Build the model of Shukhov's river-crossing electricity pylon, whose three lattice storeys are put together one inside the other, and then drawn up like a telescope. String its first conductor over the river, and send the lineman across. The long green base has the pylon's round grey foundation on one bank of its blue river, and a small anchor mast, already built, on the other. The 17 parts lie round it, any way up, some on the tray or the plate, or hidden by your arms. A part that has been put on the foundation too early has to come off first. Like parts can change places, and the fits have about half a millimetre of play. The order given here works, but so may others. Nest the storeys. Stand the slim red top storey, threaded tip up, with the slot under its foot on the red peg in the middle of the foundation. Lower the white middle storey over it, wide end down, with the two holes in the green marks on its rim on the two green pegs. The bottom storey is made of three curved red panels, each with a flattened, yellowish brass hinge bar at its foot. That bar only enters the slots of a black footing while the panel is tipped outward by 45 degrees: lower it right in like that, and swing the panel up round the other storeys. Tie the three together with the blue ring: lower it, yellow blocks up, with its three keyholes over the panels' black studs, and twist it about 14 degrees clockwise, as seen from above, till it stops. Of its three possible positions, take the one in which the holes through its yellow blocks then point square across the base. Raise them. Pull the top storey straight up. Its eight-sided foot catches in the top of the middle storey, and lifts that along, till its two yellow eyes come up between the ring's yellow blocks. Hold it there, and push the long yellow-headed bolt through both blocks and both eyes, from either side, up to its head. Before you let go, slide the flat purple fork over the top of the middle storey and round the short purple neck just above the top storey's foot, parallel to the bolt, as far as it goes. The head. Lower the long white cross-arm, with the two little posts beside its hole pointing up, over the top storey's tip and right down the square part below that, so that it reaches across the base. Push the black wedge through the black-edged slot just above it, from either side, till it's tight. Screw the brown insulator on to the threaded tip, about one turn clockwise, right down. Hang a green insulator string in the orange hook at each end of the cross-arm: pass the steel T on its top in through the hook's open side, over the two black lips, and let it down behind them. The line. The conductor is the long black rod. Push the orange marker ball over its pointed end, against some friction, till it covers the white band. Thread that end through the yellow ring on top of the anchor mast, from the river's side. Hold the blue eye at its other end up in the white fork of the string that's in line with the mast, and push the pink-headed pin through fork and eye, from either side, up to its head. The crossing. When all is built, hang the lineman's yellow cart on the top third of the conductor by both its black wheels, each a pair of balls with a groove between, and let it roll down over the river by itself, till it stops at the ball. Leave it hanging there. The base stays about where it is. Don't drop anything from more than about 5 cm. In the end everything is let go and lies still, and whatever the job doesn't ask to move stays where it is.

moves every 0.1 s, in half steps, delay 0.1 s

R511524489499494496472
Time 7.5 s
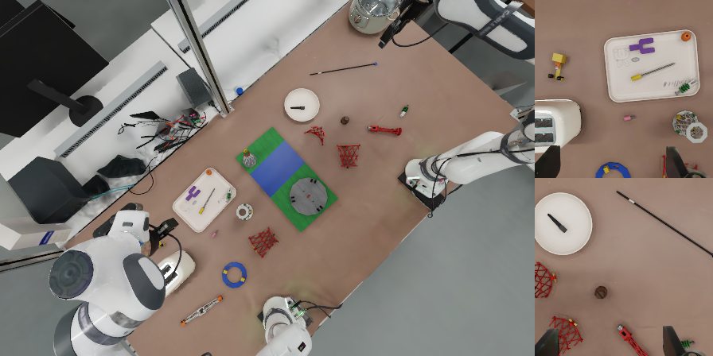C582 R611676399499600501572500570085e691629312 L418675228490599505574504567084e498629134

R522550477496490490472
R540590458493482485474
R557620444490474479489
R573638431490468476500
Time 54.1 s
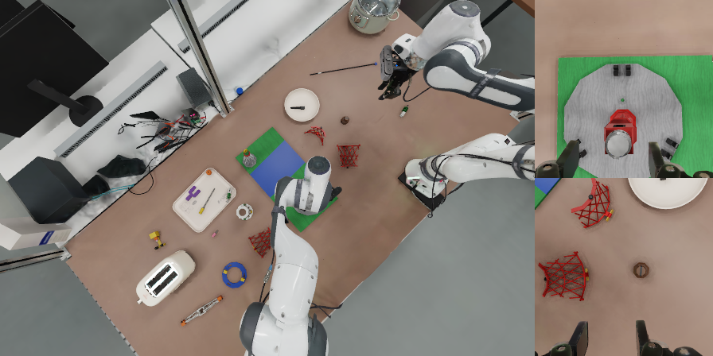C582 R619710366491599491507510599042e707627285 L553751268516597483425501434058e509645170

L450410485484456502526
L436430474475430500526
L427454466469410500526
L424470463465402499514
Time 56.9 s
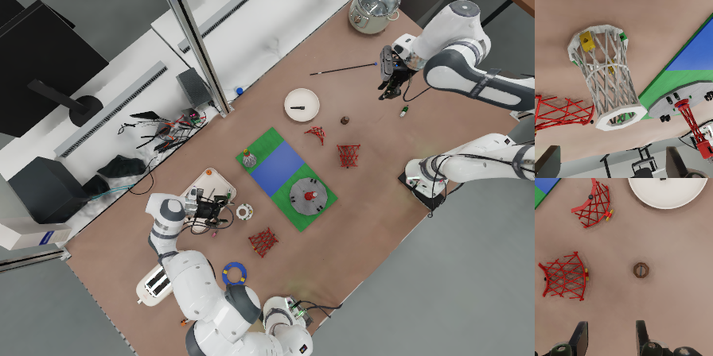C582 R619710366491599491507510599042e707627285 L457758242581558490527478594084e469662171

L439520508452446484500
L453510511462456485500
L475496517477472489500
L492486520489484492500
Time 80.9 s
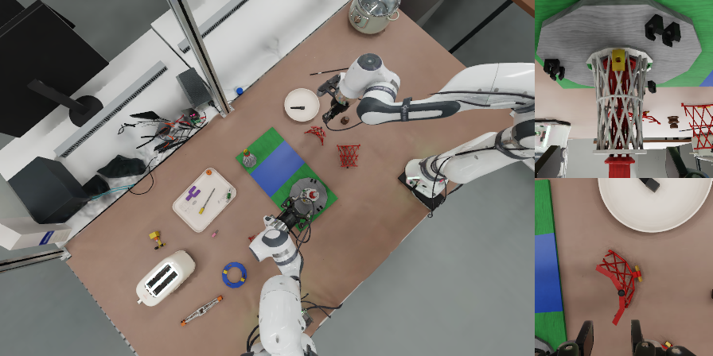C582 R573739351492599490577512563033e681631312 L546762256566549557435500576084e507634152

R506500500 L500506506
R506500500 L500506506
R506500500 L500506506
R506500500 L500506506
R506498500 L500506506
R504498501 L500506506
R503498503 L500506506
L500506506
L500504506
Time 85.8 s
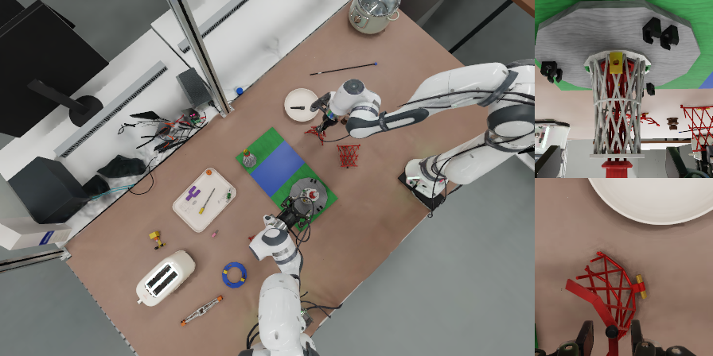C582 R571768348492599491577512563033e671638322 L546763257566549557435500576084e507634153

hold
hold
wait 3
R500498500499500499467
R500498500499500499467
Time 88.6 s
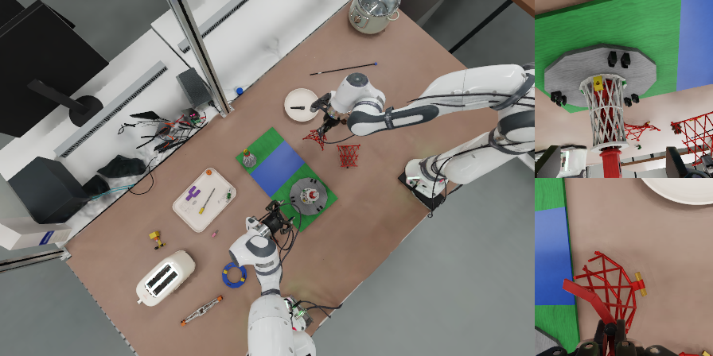C582 R568756333487595473572528563009e675635317 L521752247562562549451482585084e507629135

R516478331448476530492 L374416423509524531500
R517476333448476530492 L374418426509526531500
R516480346452478529492 L374420428509526531500
R515484358457482528492 L375422431508526532500
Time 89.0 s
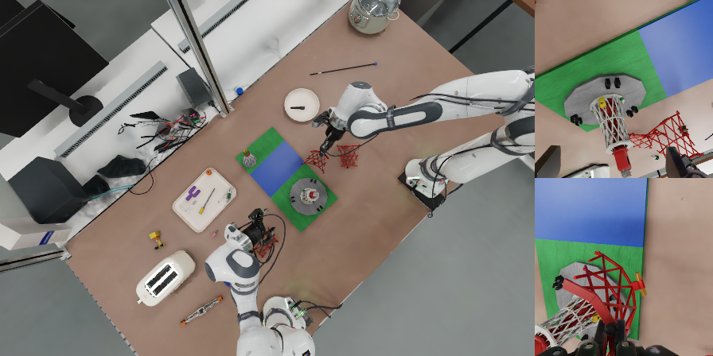C582 R567753309480583448561552560009e677634315 L503741238556569545465471589084e510627122

R513510404471488522492 L373422433508526532500
R512536445482494516492 L370420438509528534500
R508538477490498510492 L368418441510528532500
R501530496494502509492 L365418444510530532500
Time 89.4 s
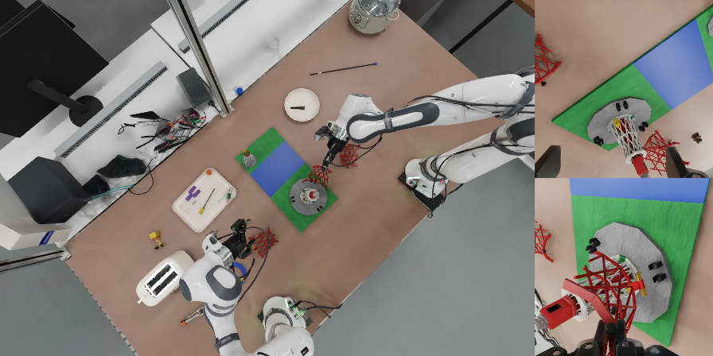C582 R569754293479572434552565555009e676634315 L481730225547578541484462591084e514627111

R496516501497502509492 L363420443510530532500
R494506503497504509492 L362422444509530534500
R493500504499504510492 L373428450508528532500
R494500506499504510492 L385434455506526528500
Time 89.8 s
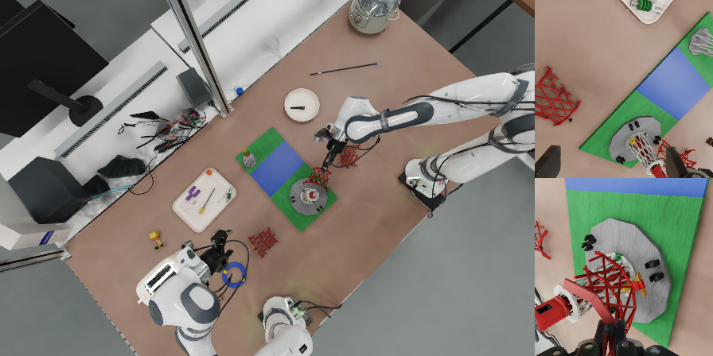C582 R569756293479571433551567554009e675635317 L461719216537584539504456590084e515628107

R499502504499502507492 L409446465506524523500
R504504501 L426456470503520517500
R506504500 L453474482500514511500
R504504499 L472484492500510506500
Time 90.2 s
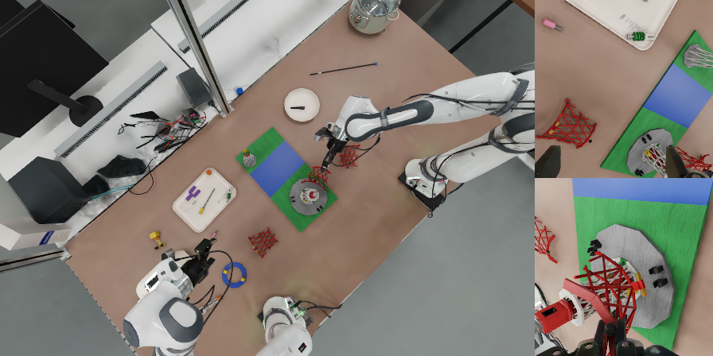C582 R568756294476570433550569553009e675635317 L449712211531587539516455588084e515628106

L484492499499508501500
L490496499497506500500
L490496499497506500500
L489496500497506500500
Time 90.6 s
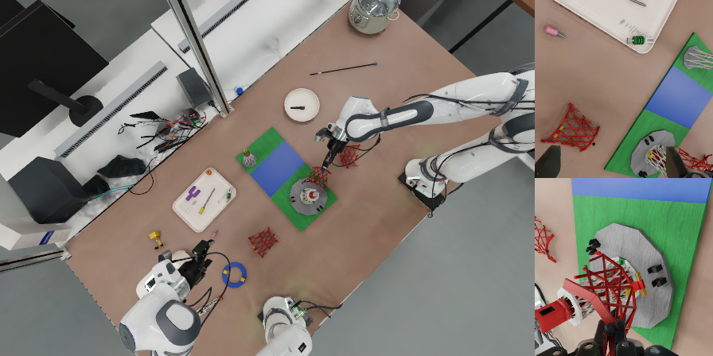C582 R569757293476570433550569553009e675635317 L449711211531587539517455587084e515628106

L489498500
L489500503
L490504504
L493508504
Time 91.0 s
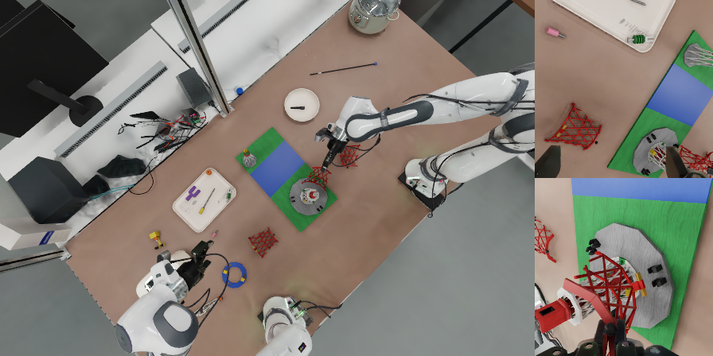C582 R569757293476570433550569553009e675635317 L448710210531587538519455587084e515628107

L496506504
L499504501
hold
hold
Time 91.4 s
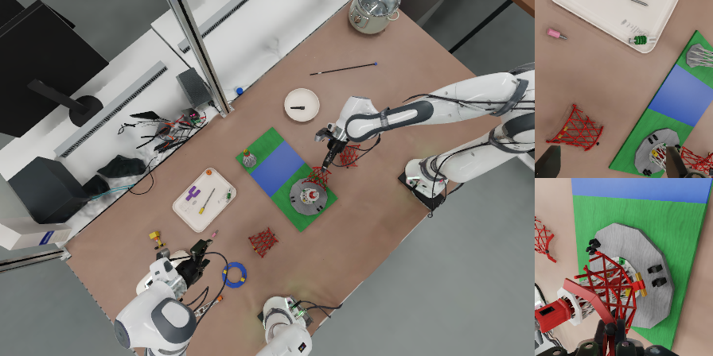C582 R569757293476570433550569553009e675635317 L447711211532587537519456588084e514628109

L504496499
L504496499
L504498499
L504498499
L504498499
L504498499
L504498499
L504498499
L504498499
L504498499
L504498499
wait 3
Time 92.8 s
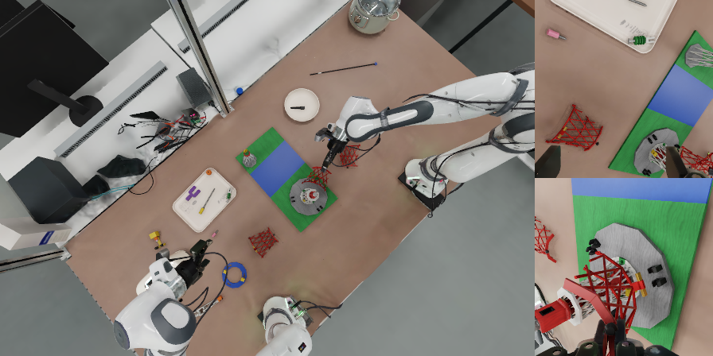C582 R569757293476570433550569553009e675635317 L447711211532587537519456587084e514628108

L501504499
hold
hold
hold
hold
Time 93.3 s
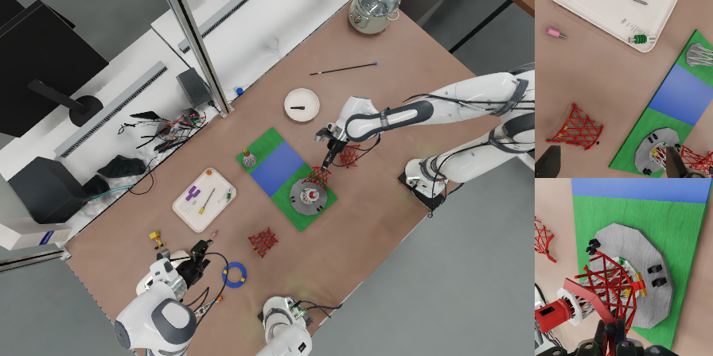C582 R569757294476570433550568553009e675635317 L448711210532587537519456588084e514628108

hold
R500504500
R501508501
R500514503
R503518503501500501492
R501524501
R503528500
R504528499
R503526497
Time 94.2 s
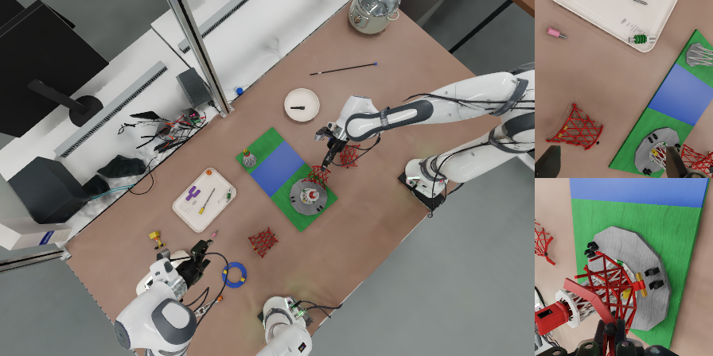C582 R569758295475570433550568553009e675635318 L448711210532587537519456588084e514628108

R503524497
R501520496
R501520496
R503520494
R503518494
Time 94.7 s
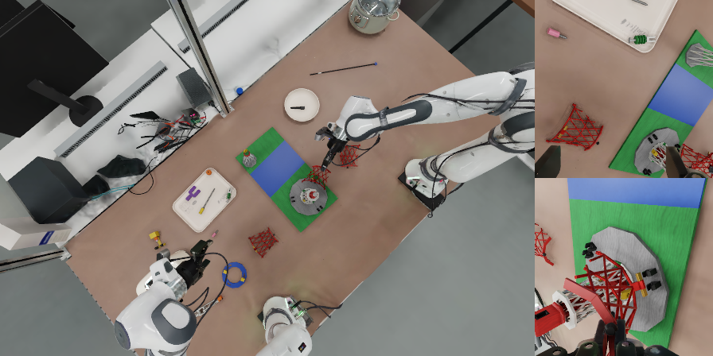C582 R569759295475570433550568554009e674635318 L447711211532587537519456588084e514628108

R501514496
R500506497
hold
R499496501
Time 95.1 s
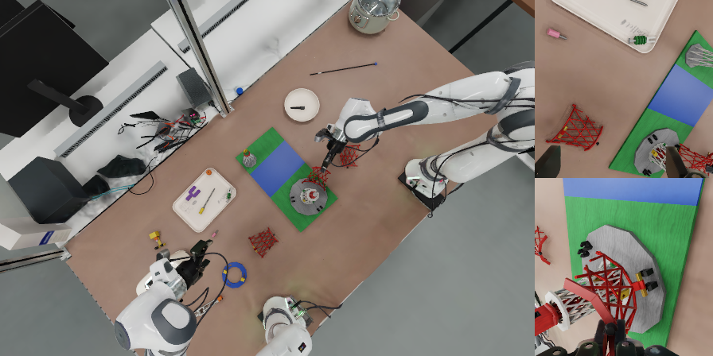C582 R569761294476570433550568554009e674636319 L447711211532587537519456588084e514628108

R499494501
R499494501
R499494501
R499494501
R499494501
R499494501
R499494501
R499494501
R500496500
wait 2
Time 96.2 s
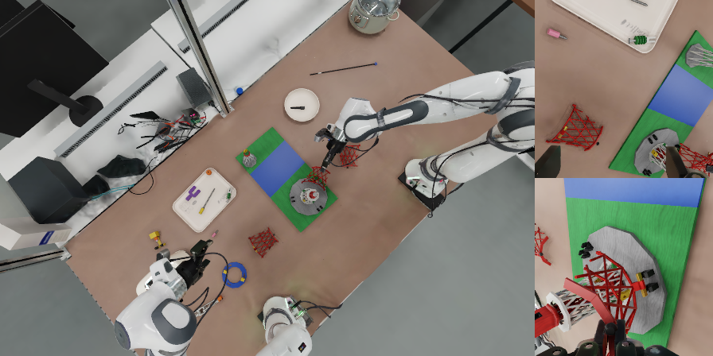C582 R569761294475570433549569553009e674636319 L447711211532587537519456588084e514628108

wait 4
R503504497
R501510499
R501514499
R503518500
R503522500499500501492
R503526500
R501530501
R499532501
R496530501
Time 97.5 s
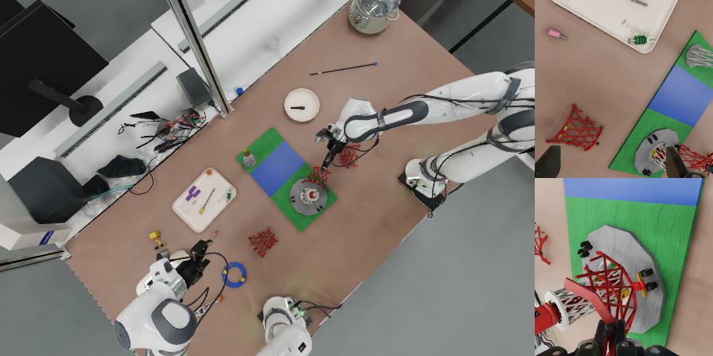C582 R570761294475570433549569554009e674636319 L447711211532587537519456588084e514628108

R497528500
R497526500
R499524501
R499524501
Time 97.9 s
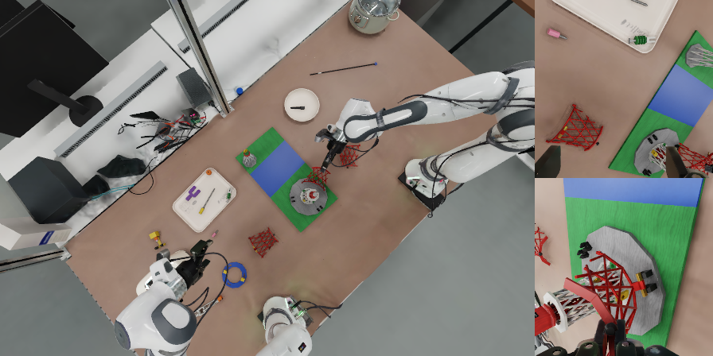C582 R569762294474570433549569553009e673637320 L447711211532587537519456588084e514628108

R499524501
R499522501
R499516501
R499508501
hold
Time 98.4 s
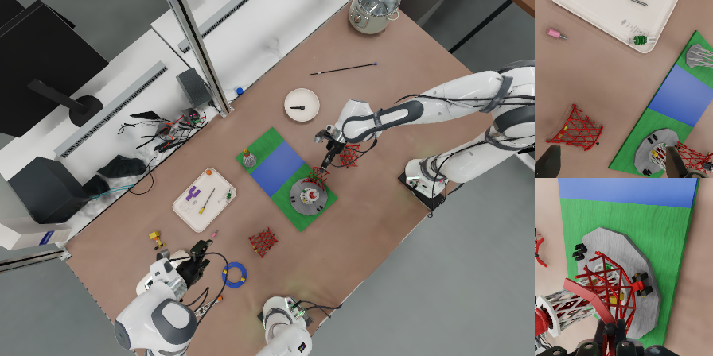C582 R569765294474570433549569553009e672637321 L447711211532587537519456588084e514628108

hold
R496498490511498497492
R494496483521498493492
R491494475531498488492
R488492466539500485492
R490492462542502485492
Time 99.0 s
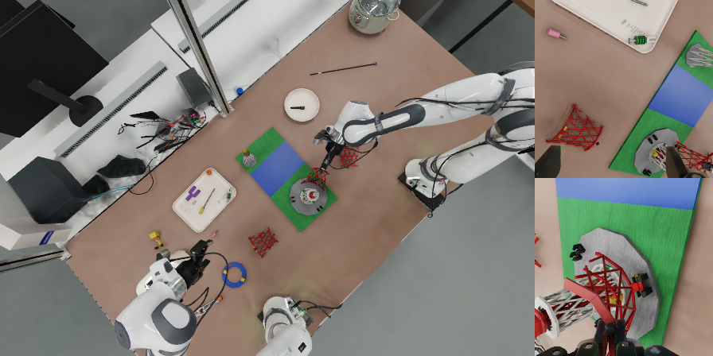C582 R568764293477576439550563560009e672636318 L447711211532587537519456588084e514628108

R492494462542502485492
R495498465539502485492
R500500469538504484492
R498502470537504485492
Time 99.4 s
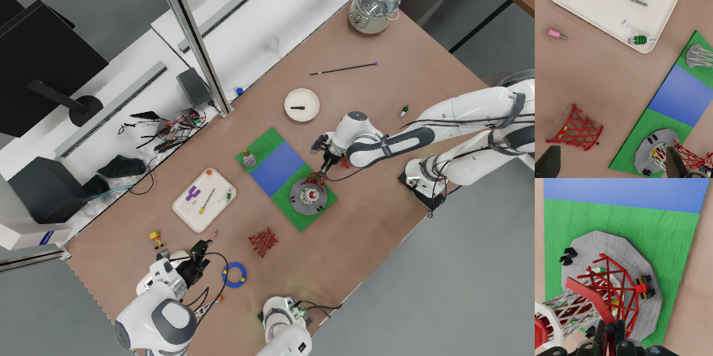C582 R566762287482588455553547571008e672634310 L447711211532587537519456588084e514628108

R500504472537504485492
R503504480525504488492
R503506483522504488492
R503506489521504490492
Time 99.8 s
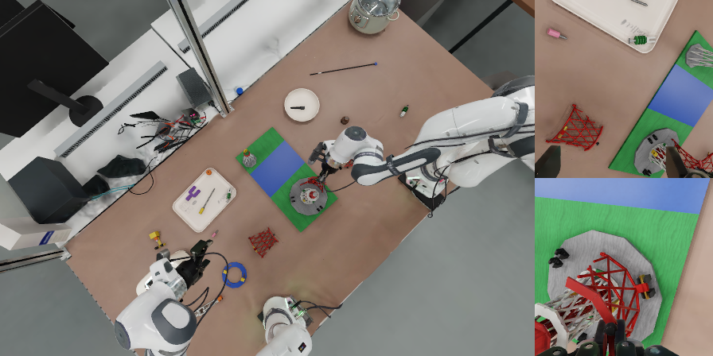C582 R565762283486594468554534577008e671634306 L447711211532587537519456588084e514628108

R501506490522506488492
R501506493517506491492
R500506494515506490492
R500506494517506488492
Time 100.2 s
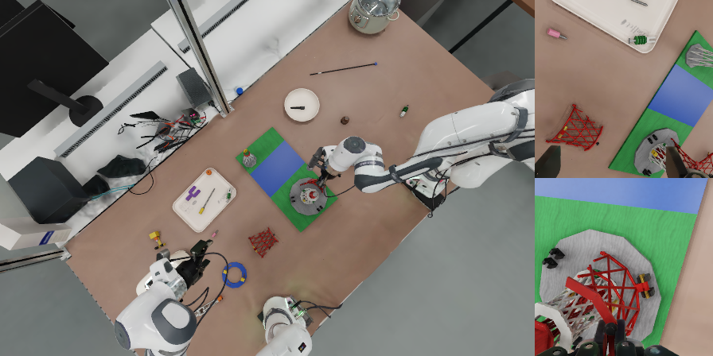C582 R564763280488597477555526579008e671634304 L447711211532587537519456588084e514628108

R497506492520504488492
R499506496515504490492
R500504500511506491492
R501504504507506493492
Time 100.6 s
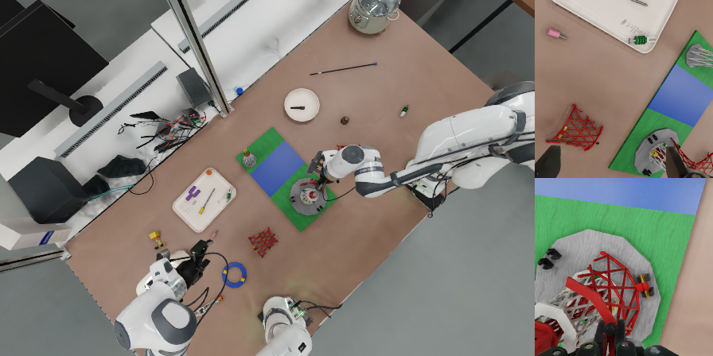C582 R564763278491598484556518581008e669635303 L447711211532587537519456588084e514628108

R503502506504506493492
R503502506504504493492
R503502506504504493492
R503502506503504494492
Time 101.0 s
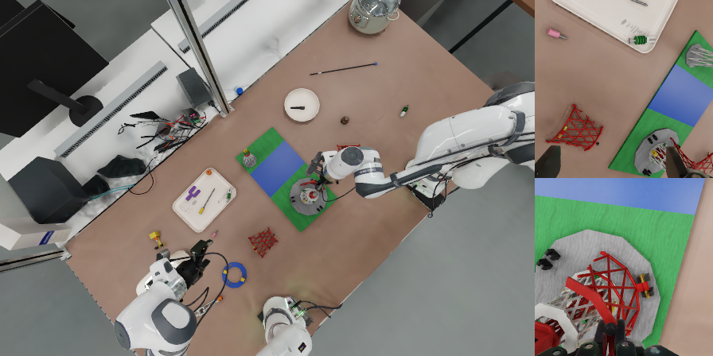C582 R564763278492599485556517581008e669635303 L447711211532587537519456588084e514628108

R503502506501504496492
R504502507
R506502506
R506502506
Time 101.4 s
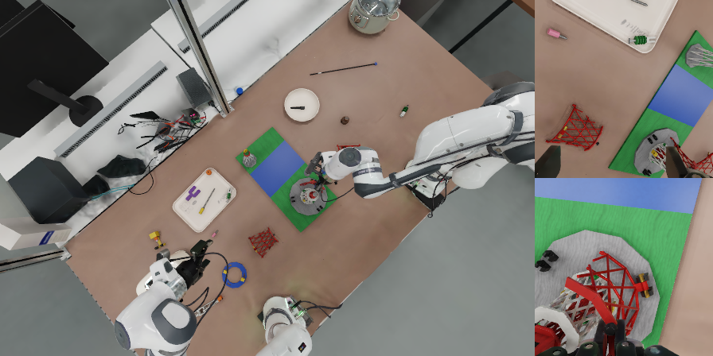C582 R563763278493599485558516580008e668636303 L447711211532587537519456588084e514628108

R506502506
R506502506501500499514
R506502506501500499514
R506502506501500499514
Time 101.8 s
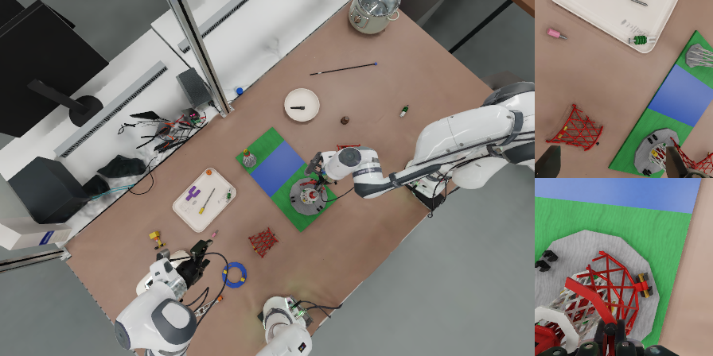C582 R564764279494599486558515580018e668636303 L447711211532587537519456588084e514628108

hold
R493492499
R493488496
R493488496
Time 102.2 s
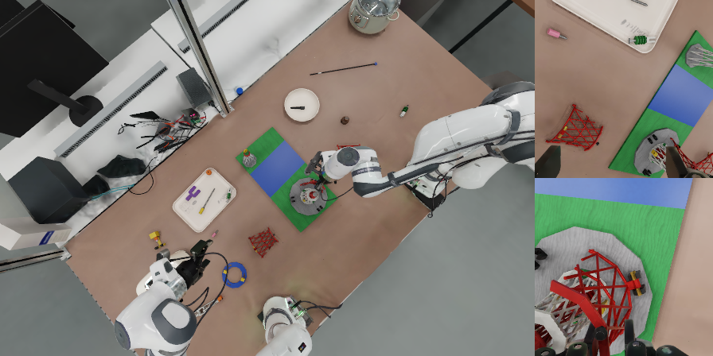C582 R565765280496599486559514580022e667636304 L447711211532587537519456588084e514628108

R493488496
R496488496
R499490499
R501492499
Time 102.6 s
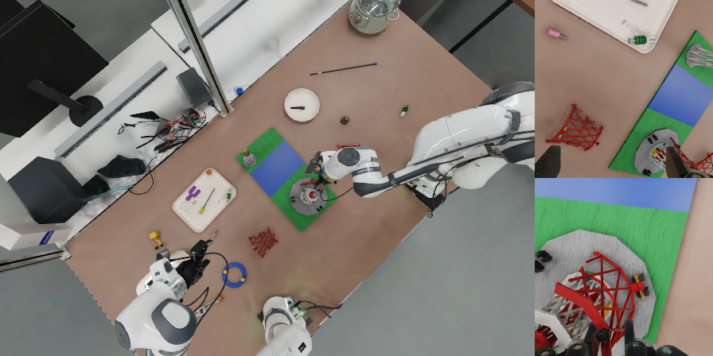C582 R564764279494599486558515580022e667636303 L447711211532587537519456588084e514628108

R503494500
R504498501
R503502494
R501506487
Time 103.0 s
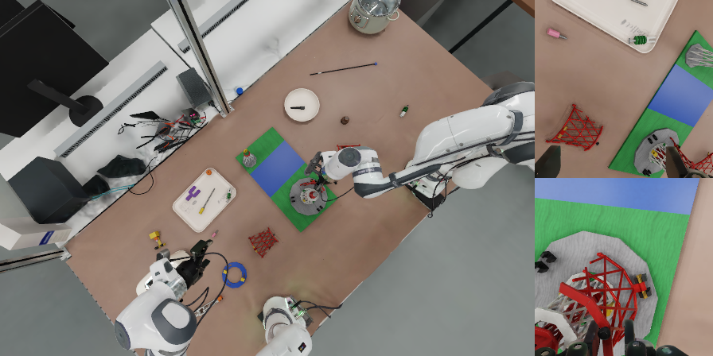C582 R563763279493599486558515580022e668636303 L447711211532587537519456588084e514628108

R501496487
R500484489
R500466494
R500448500
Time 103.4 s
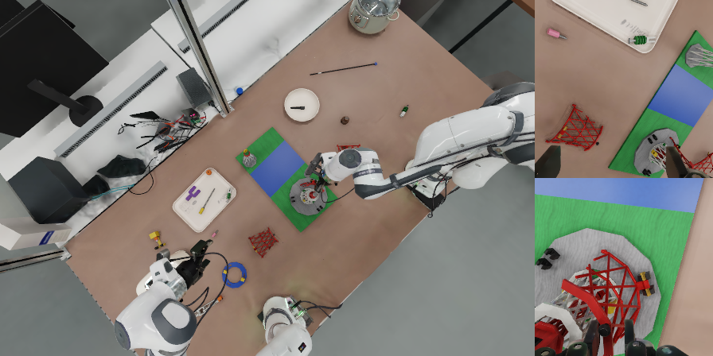C582 R563762277493599486557515581022e669635302 L447711211532587537519456588084e514628108

R507438513
R513434521
R520426539
R528418555
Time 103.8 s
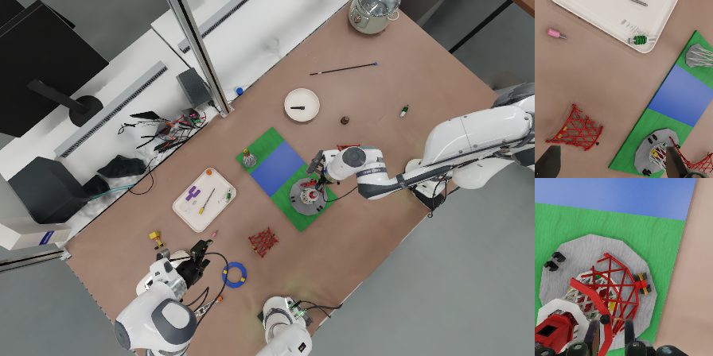C582 R563753280492599489558514580022e674633300 L447711211532587537519456588084e514628108

R498418534507486504512
R466418509519470510512
R427436454529454517510
R400454417537444519500
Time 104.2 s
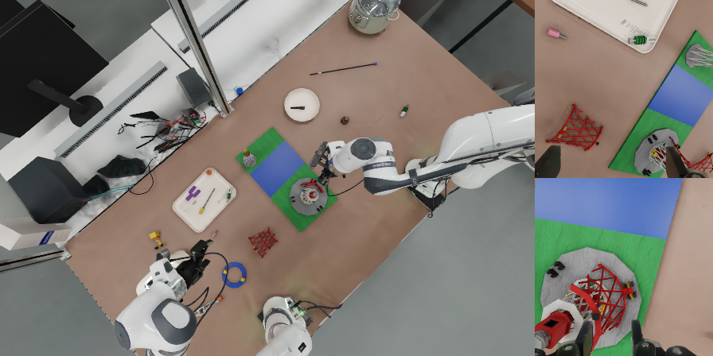C582 R561740285488599497549509587034e678631298 L447711211532587537519456588084e514628108

R388482383537440522500
R381506365533442524500
R386530353527444524500
R392546350524446524500
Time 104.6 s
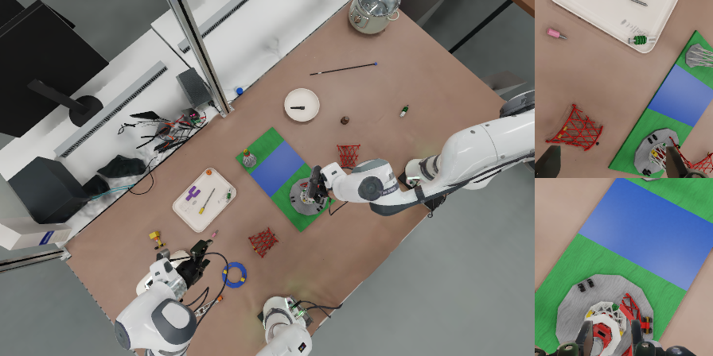C582 R547735267472595513519492598034e673633295 L447711211532587537519456588084e514628108

R406558347520446522500
R417564347519448521500
R431570347517450520500
R443576347517452520500
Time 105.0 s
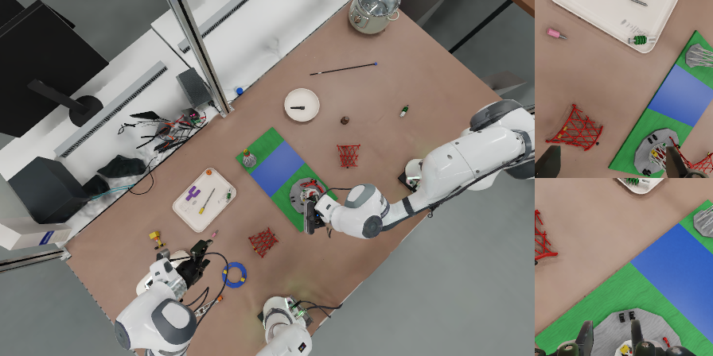C582 R538741244456588515492480598034e661640292 L447711211532587537519456588084e514628108

R457582346517452520500
R468588346514452520500
R477588360513458515500
R483586374510462513500
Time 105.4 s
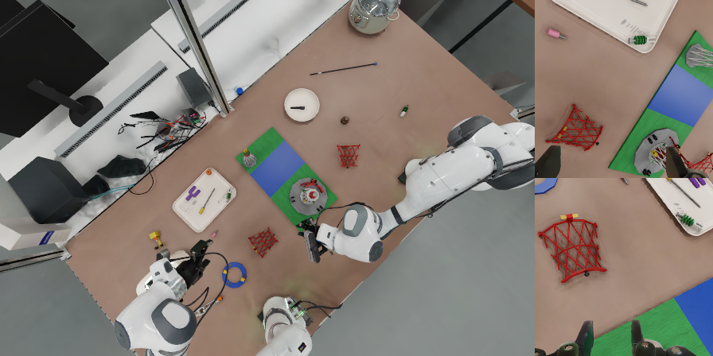C582 R535750221443582510471469590034e653647285 L447711211532587537519456588084e514628108

R483574403507472510500
R483564422506478508500
R482548455503486506500
R481534476500492503500
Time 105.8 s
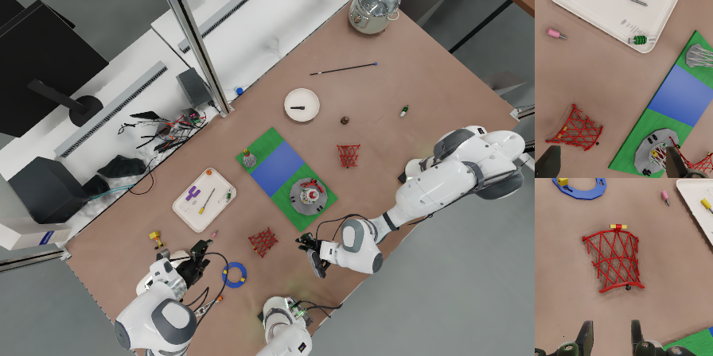C582 R535757208438578505460463584034e649652280 L447711211532587537519456588084e514628108

R483526489
R484522496
R487522496
R490524496
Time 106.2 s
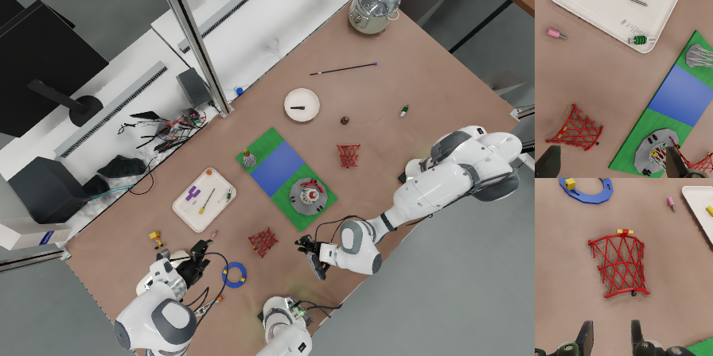C582 R534757207437578504460463583034e648653279 L447711211532587537519456588084e514628108

R490524496
R493520496
R494512494
R499502496
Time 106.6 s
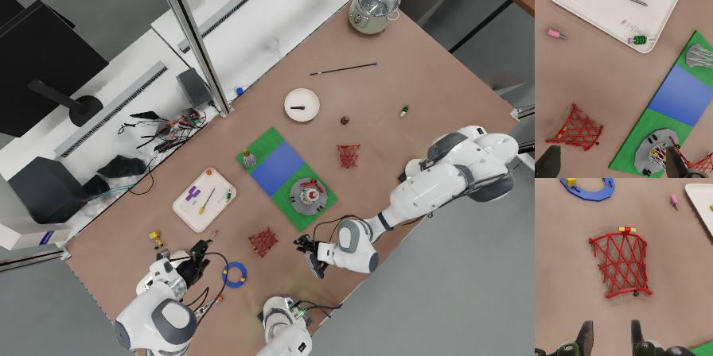C582 R533761207438578504459463583034e646655279 L447711211532587537519456588084e514628108

R500496497
R501492501
R501494504
R503496506
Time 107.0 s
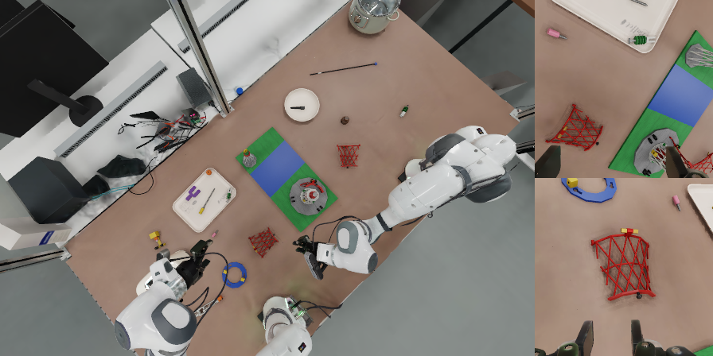C582 R533761206438578503459464584034e646656278 L447711211532587537519456588084e514628108

R503496506
R503496506
R504496504
R504496504
R504496504
R504496504
R504498504
R504498504
R504500504
R506502506
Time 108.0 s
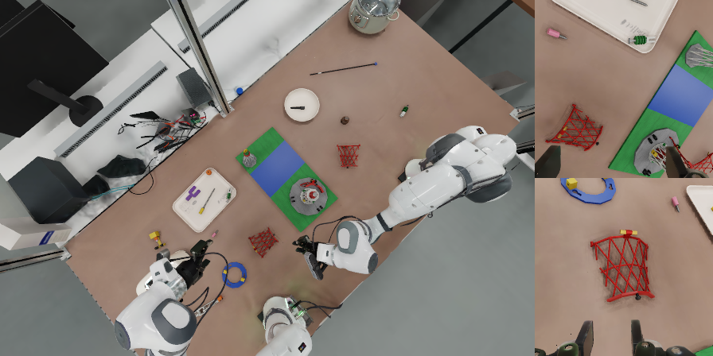C582 R533760206437578503459463584034e646655278 L447711211532587537519456588084e514628108

R506502506
R506502506
R504500504
R503500503
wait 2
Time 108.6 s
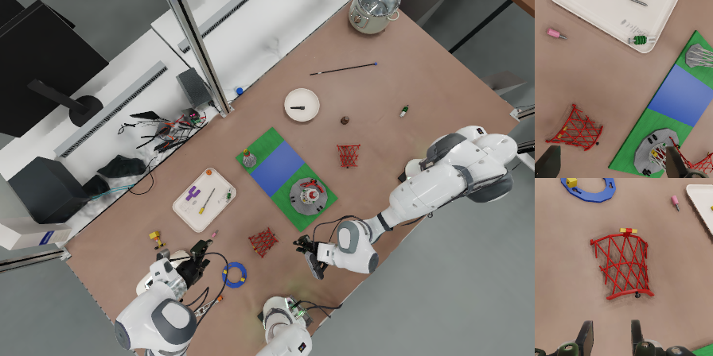C582 R533760207437578504459463583034e646655278 L447711211532587537519456588084e514628108

hold
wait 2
R510486521500508497500 L513512498499516504476
R522474544499514496500 L525522497496532507476
R544450579496526493500 L544542492492560514476
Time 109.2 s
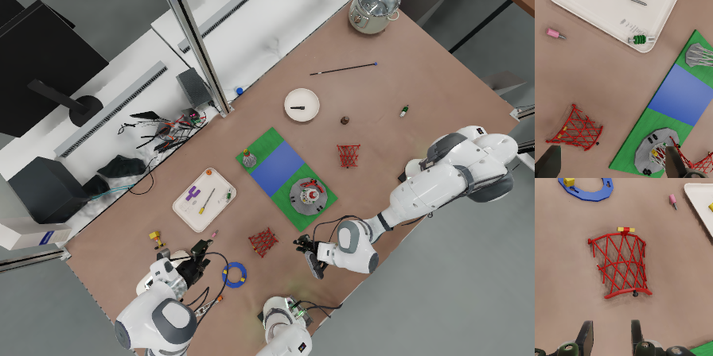C582 R533759209437578506461463584034e648653279 L449711211532587537523455586069e514628109

R564434604494534492500 L555562484486582520491
R580420625494540489500 L563576478483596523500
R593416634494542489500 L565580476482602524500
R597418639494544489500 L565580474482606524500
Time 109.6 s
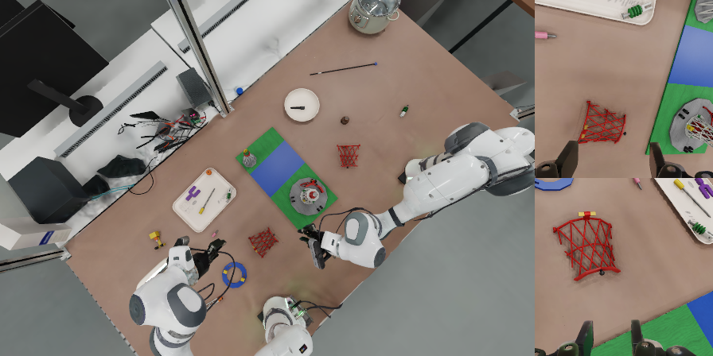C582 R540750225443581515477467591034e658644284 L458720211534592519561463571060e512627111

R598422640493544487500 L563578472481608526500
R597428639493544487500 L562576471481608526500
R595430637493542487500 L560576469481608526500
R591434636493540487500 L558576472482608524500
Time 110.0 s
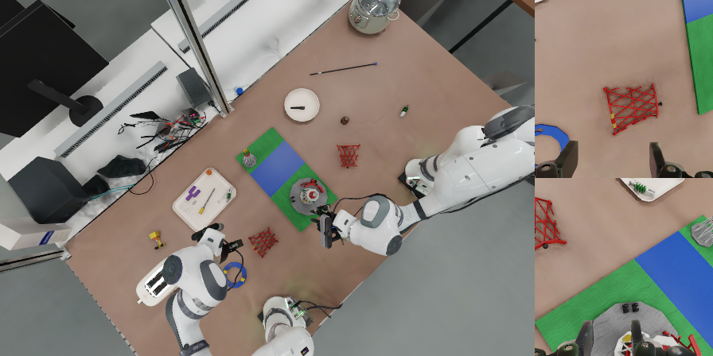C582 R553739248452584525499471596034e675633288 L470731209525597495592478531060e511627115

R590434634494540489500 L555576475483608526500
R587436634494540489500 L551578477485606527500
R585438633491538489500 L551578477485606527500
R583440633491538489500 L549576478485608527500
